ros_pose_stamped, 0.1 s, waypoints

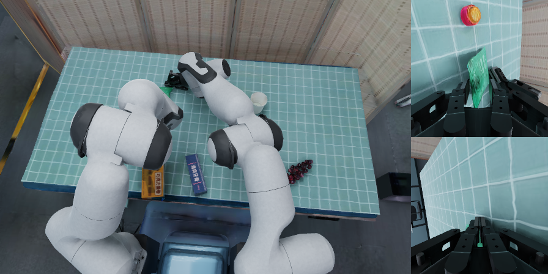R 730 171 18, 13 78 -62, -11 -61 -79, 1. L 636 198 52, 73 -13 -67, 66 -12 74, 30. Camera -28 -44 1160, 40 2 -91, 7 -100 1
right_pose: {position: {x: 0.7302, y: 0.1711, z: 0.0184}, orientation: {x: -0.896, y: 0.078, z: -0.036, w: 0.437}}
right_gripper: {position: 0.0015}
left_pose: {position: {x: 0.6362, y: 0.1979, z: 0.0524}, orientation: {x: 0.700, y: 0.587, z: 0.261, w: 0.311}}
left_gripper: {position: 0.0300}

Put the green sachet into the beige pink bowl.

right_pose: {position: {x: 0.7300, y: 0.1712, z: 0.0185}, orientation: {x: -0.895, y: 0.080, z: -0.035, w: 0.437}}
right_gripper: {position: 0.0003}
left_pose: {position: {x: 0.6399, y: 0.1986, z: 0.0470}, orientation: {x: 0.701, y: 0.588, z: 0.261, w: 0.309}}
left_gripper: {position: 0.0298}
